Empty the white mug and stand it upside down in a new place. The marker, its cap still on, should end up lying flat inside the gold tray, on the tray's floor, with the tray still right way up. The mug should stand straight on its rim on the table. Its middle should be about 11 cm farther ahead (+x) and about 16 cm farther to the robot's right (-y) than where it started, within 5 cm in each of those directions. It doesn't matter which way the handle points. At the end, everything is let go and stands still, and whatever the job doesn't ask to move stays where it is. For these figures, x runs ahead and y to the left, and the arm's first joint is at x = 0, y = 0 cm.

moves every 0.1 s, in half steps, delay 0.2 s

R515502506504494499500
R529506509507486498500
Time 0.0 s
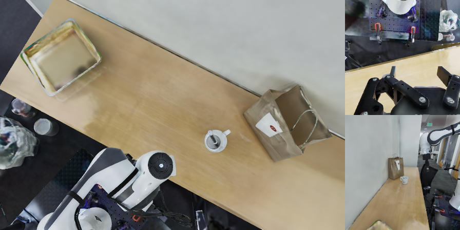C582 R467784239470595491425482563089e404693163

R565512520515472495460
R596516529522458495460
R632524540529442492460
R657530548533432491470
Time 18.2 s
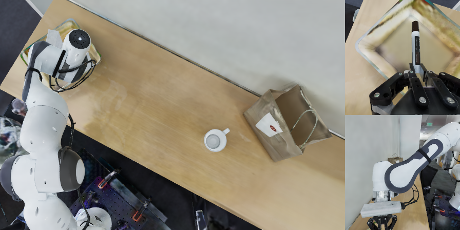C582 R387825356458590508518500598018e412717241

hold
hold
R499498496
R499498496
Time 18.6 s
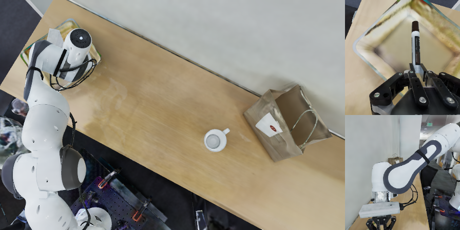C582 R387826357457590508519500598018e412718242

R501498494
R501498494
R501498494
R501498494
R501510496
R500522498
R497550503
R496574509
R494592515
R493600521
R492586525
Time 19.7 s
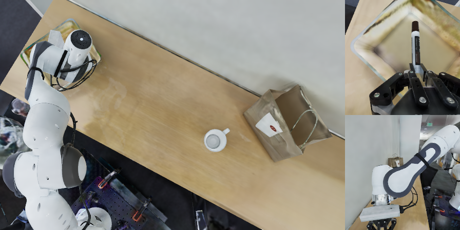C582 R386833356458590507519501598018e412721244

R493570527
R493552527
R494540525
R495526521503496503490
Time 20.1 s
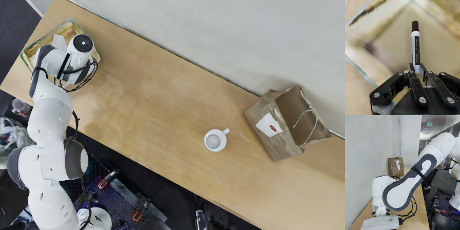C582 R386844358459591506519502598018e412727249

R496516518503498503490
R496508516503498503520
R497504512503498503520
R496504509503498503520
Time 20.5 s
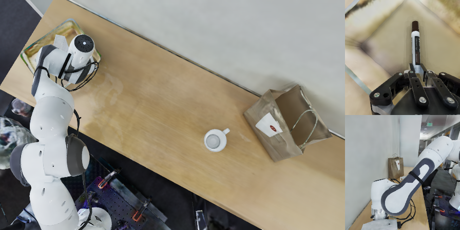C582 R385847359459591506519502598018e412729250

R496506509503498503511
R496506507
R497506505
R499504504
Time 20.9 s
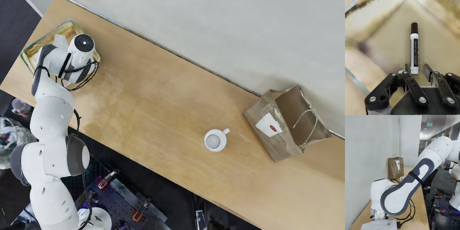C582 R385847360458591507518501598037e412730251

hold
hold
hold
hold
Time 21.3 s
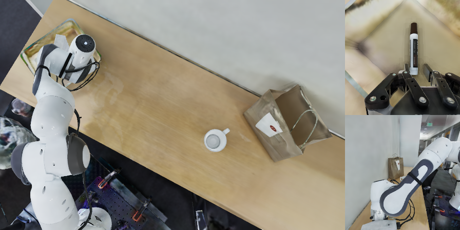C582 R385848360458590507518500598037e412730251

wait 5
R500482498500502502500
R500464498501506502500
R500426498505512503500
R501390496507518504500
R518354478511528505500
R535332457513538507500
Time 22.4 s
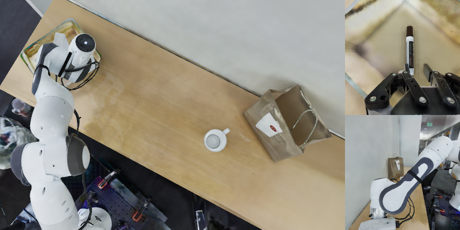C582 R385841363457589512521497598037e412726248

R577358418514546510500
R614392383516550510500
R646440356516550510500
R658474340517546508500
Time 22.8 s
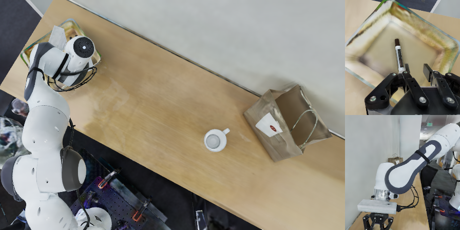C582 R393820362456585530541489590037e414713237

R656492338515544508540
R651494341515542506540
R647490350517542506540
R643484358519542507540
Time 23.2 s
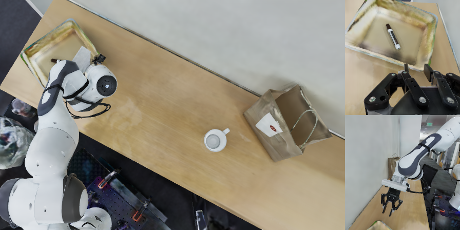C582 R418818344462579548563484576049e420701222

R642482363520542509530
R643480368520540509521
R644478372520540509512
R641476375522540509500
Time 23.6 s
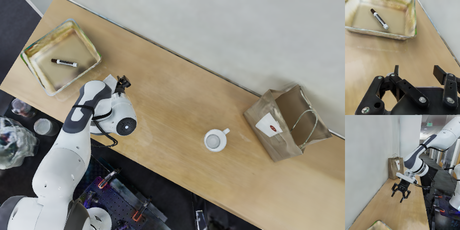C582 R442819325473572563580480557086e423696210

R635472382526540512500
R634472386528538513500
R636470389530538513500
R637472391530540513500
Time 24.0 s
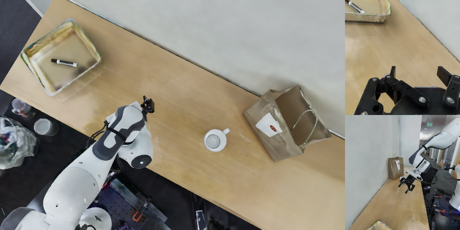C582 R466819307487566574591479535089e426693200

R639472393532540514500
R638472395532540512500
R640472398530540511500
R642474398530540511500
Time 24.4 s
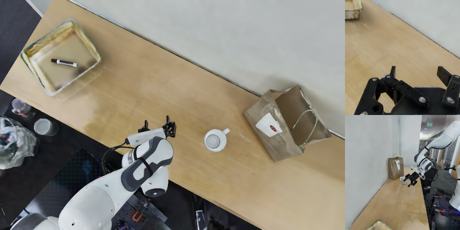C582 R490819290501557582597481512089e430692194

R645476401530542511500
R647482402529542509500
R651498403529542509500
R656510406529542509500
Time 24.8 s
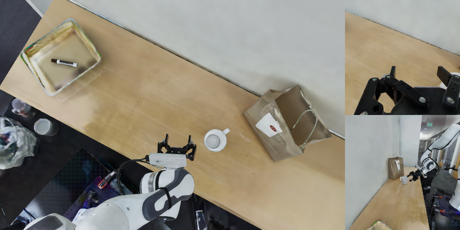C582 R512816273519547586598486487089e435693192

R641556429527542508500
R623598449526542510500
R584628483520534509500
R554640505515524506500
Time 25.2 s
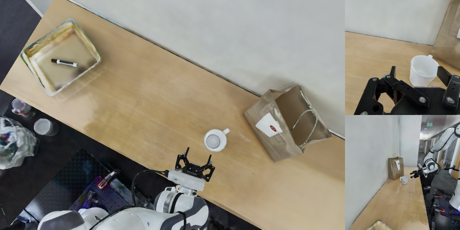C582 R532820259538536585592494461089e444697196

R535618517509514504500
R526590521508510502500
R523548516508504500500
R520514511509502498500
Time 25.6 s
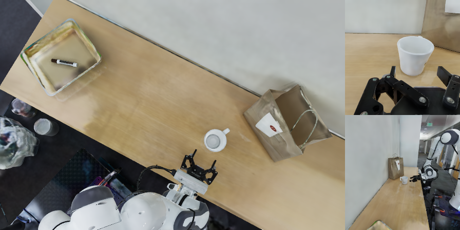C582 R537839258547535581587499450089e457706208

R519494507507500496500
R515484506507500496500
R511482507507500498500
R508484508507500498500
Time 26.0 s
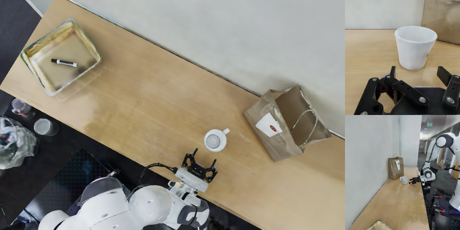C582 R538843258548534581586500449089e461711212

R507488506
R503492503
R501496502
hold
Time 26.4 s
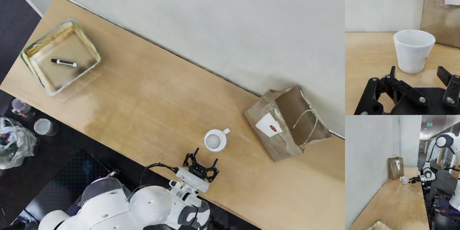C582 R539841259548531582586500449089e461711212

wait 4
R502502507
R507506514
R514510528
R520518538
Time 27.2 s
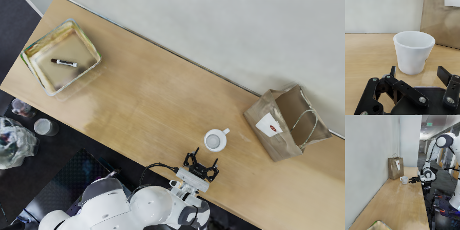C582 R539841260548531582586500449089e461711212

R524524545
R528530548
R527532543495500503500
R526534539493500504500
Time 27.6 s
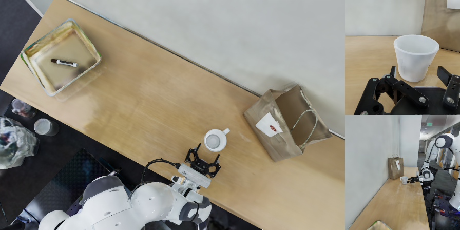C582 R542841266549528583586500449089e462713214

R522532536493500504500
R520532536493500504500
R517528533493500504500
R515528530493500504500
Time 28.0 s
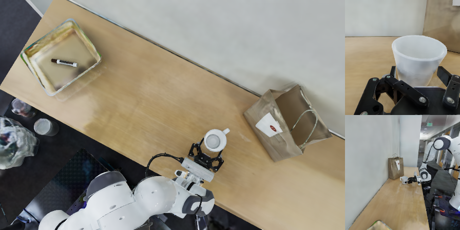C582 R546843271549528583586500449089e464716217

R509524521493500504500
R505520514493500504500
R501518506493500504500
R499516504495500505500
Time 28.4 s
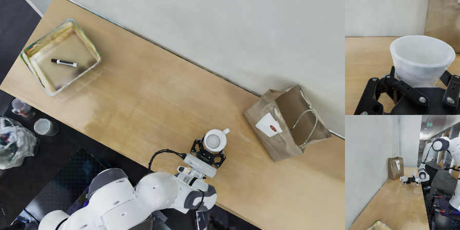C582 R548845274548528583586500449089e465718218

R497516503495500505500
R497514503495500503500
R497512503495500503500
R500508502
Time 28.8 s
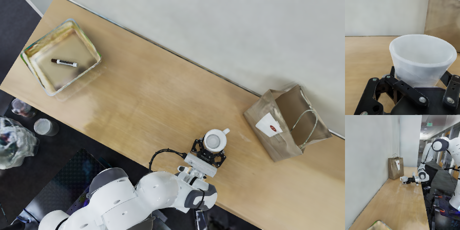C582 R548846275548529582586500449089e465719219

R500504500
hold
R503500497
R501500496
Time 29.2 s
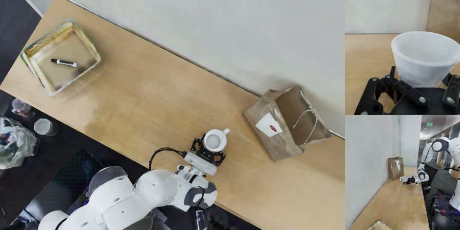C582 R547847275548531582586501450089e465719220

hold
hold
hold
hold
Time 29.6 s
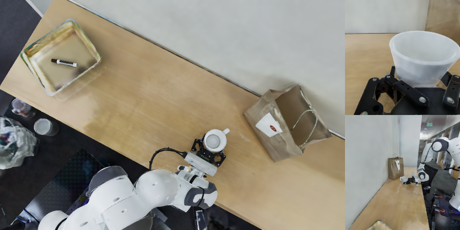C582 R548847275548531582586500449089e465719220

R500498500500500500460
R500498500500500500460
R500498500500500500460
R500498500500500500460
R500498500500500500460
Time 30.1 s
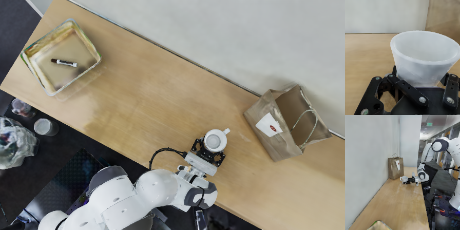C582 R548847275548531582586500449082e465719220

R500498500500500500460
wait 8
R500482500499498496490
R502466500496496493490
R504434499492492484490
R508404500488488474490
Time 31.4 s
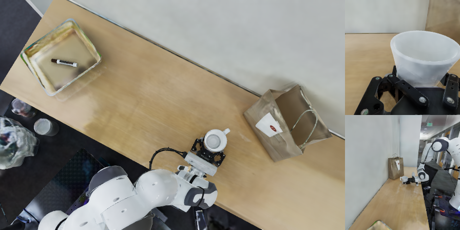C582 R548847275548532582586500449082e464718219

R515388499475478449490
R520384494464470426490
R521400491456462407490
R521420489452458400490
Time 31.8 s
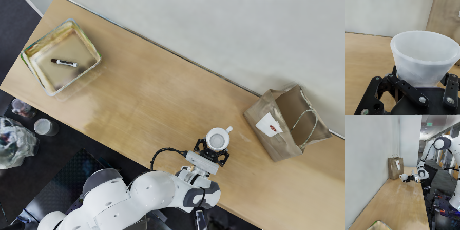C582 R552835275548531582587478457082e460714217

R523440489449458395490
R527450492450456393490
R531454499450454391490
R535458500452454390490
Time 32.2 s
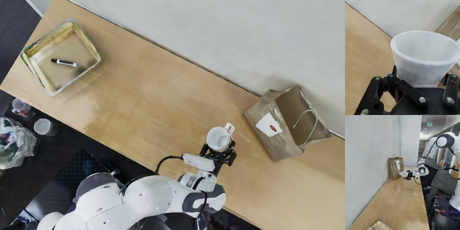C582 R557826272548529583570430484082e457711215

R539464501452454390490
R541474500453454388490
R543482500453456388490
R545488501453456386490
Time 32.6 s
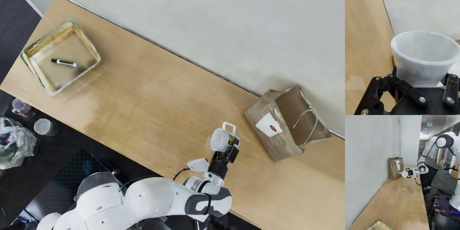C582 R563821271546526585525404516082e458711216

R547492501453456386490
R549496501453456386490
R549500501456456384490
R551504500456456384490
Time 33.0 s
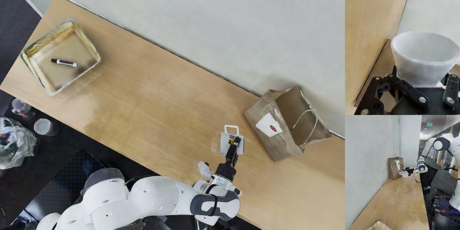C582 R570818270543523587468413538082e461716219

R551514500457456387490
R554522499457456387490
R554536497465460399490
R553548494469462408490
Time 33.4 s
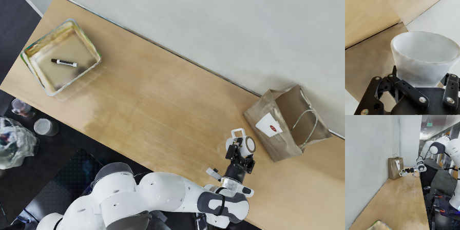C582 R578818269539520590423454544082e466723223

R545554492479470431490
R539556493487474450490
R526540496493482468490
R515522497499486479490
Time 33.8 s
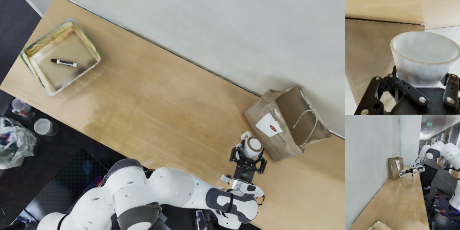C582 R584825268534520592407491537082e472733226

R506506499503490486490
R502496500505492489490
R500494498504494491490
R501494496506494491490
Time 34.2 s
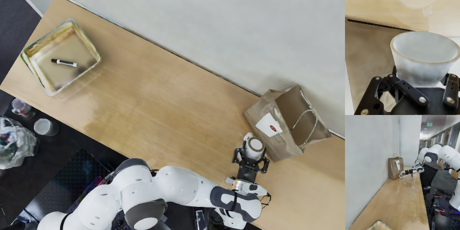C582 R586828269532521592406497533082e475738226

R499498494506496493490
R499502494
R500502498
hold
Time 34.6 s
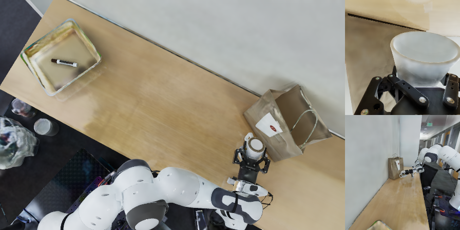C582 R586827268531518593405500531082e476739225

R499498506
R499498506
hold
hold
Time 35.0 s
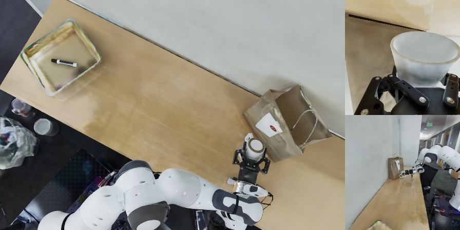C582 R586828268530517594405500531082e477739225

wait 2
R500508498
R500516498
R499524498
R500528498
R501528496
R503524497
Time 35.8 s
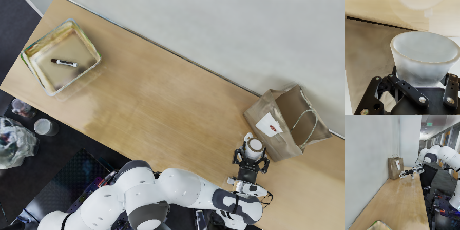C582 R586830268530517594405500531082e477740225

R502520490498502500490
R502518484496502501490
R499522479
R496528472493500502490
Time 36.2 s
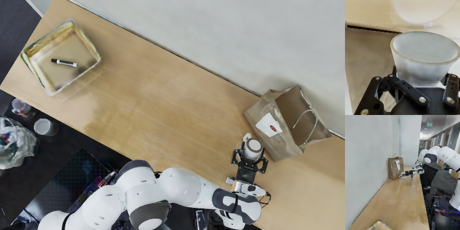C582 R586832268531517594405499531082e477741225

R493530470491500502490
R490532467489500502490
R484534463489500503490
R480536462487498503490
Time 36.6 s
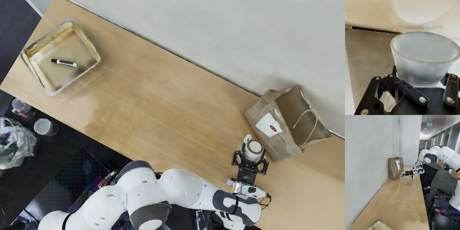C582 R586832266532517593405499532082e478741224

R479538458485498503490
R477538458485498505490
R475538457485498505490
R475538457485498505490
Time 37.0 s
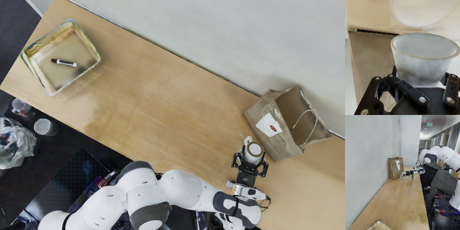C582 R586833263532519593405499532082e478741224

R475536459485498505490
R475536459485498505490
R474532463487498503490
R475528467487498503490
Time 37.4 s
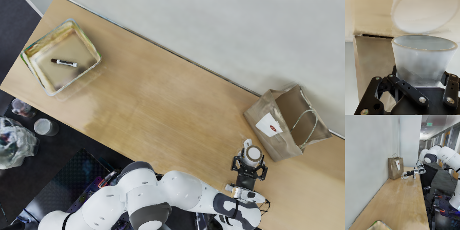C582 R585834260532521592405499532082e478741224

R475526467489498503490
R474524469488498505490
R474524469491498504490
R476522472491498504490
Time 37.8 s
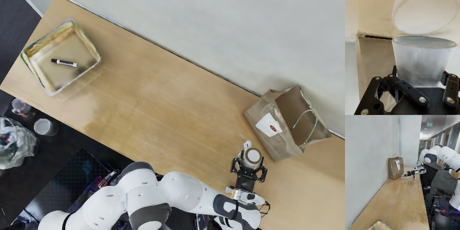C582 R585834258531523592405500532082e478740223

R477522474491498504490
R477522476491498504490
R478520478491498504490
R478520478491498504490
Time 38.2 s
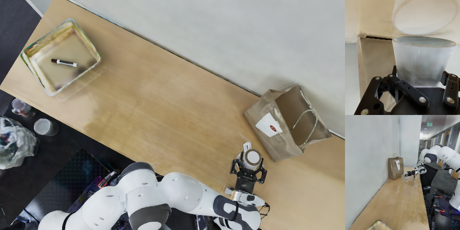C582 R585835257531523592405500532082e478740223

R478520480491498504490
R479520483493500504490
R484518488495500503490
R489518495
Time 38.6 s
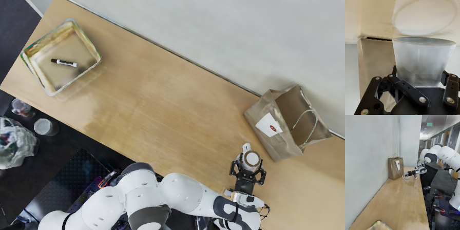C582 R583835255531525592405500532082e478739223

R494516501
R495514503
R497514505
R497514505
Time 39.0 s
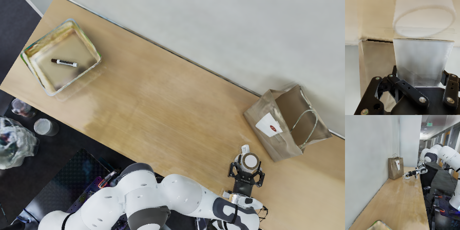C582 R582836254531525592405500532082e478738222

R497514505
R497514505
R497514505
R497514505
R497514505
R497514505
R497514505
R496516501
R495518497
R493518494
R492518490
R491518487
R491516486
R493510488
R494502490
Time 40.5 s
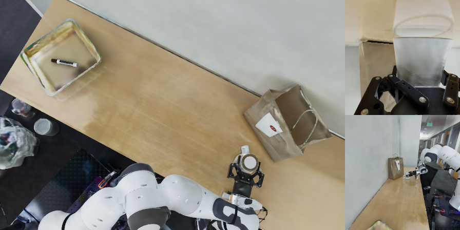C582 R581837252531526591405500532082e478738222

R496500493
R497500495
R499498496
hold
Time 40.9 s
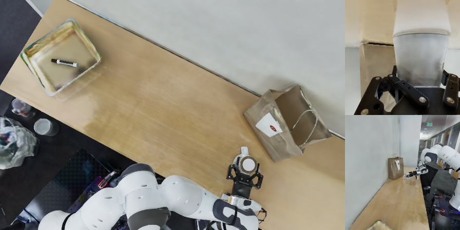C582 R581837252531527591405500532082e478738222

hold
hold
hold
hold
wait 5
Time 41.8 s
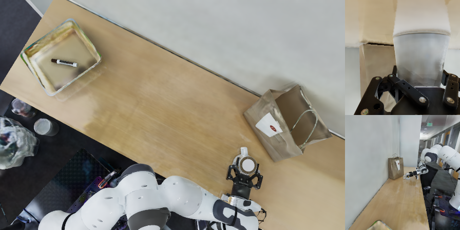C582 R580837251530527591405500531082e478738222

hold
R503490503
R503484503
R510480517
R515476530
R526476556
R537478579
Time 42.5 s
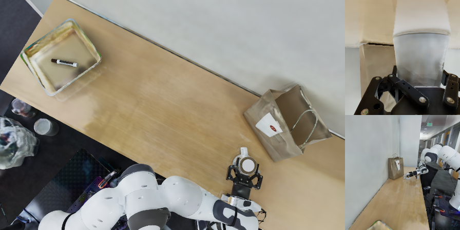C582 R580837251530527591405499532082e478738222

R545480597
R551484605
R550488590
R550492574
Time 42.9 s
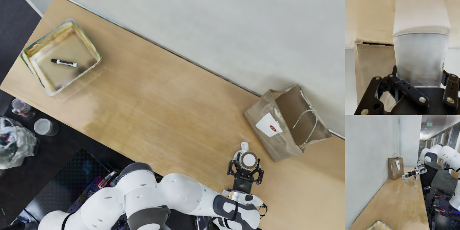C582 R582837260528528592405498530082e477739223

R544496550501504496490
R537498534501506496490
R533498526501506496490
R529500523501506496490
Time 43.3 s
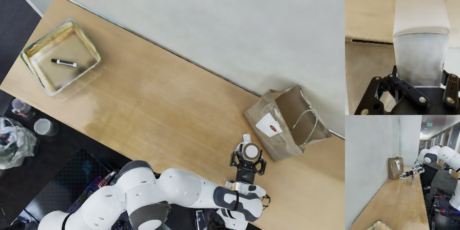C582 R585837266528528592404498529082e477740224

R527500523501506496490
R527500523501506496490
R527500523501504496490
R527500523501504496490
R522500520
R515500514
